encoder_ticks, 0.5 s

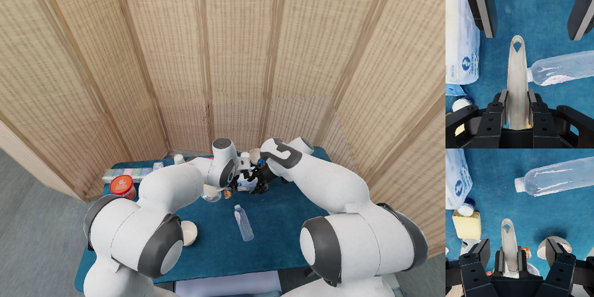R joints 14 -3 -11 -136 44 123 16, 470 -107 225, -5 59 -81, -100 -7 1, 58. L joints -15 4 -14 -130 -10 139 18, 476 -30 197, 2 -16 -99, -100 -10 -1, 19. Camera -79 4 1099, 67 2 -74, 0 -100 -3
2206,2016,1923,503,2548,3445,2235,58,1879,2095,1893,574,1935,3628,2257,19

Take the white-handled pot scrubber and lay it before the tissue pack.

2229,2074,1943,506,2610,3493,2195,58,1878,2095,1891,574,1936,3626,2257,0
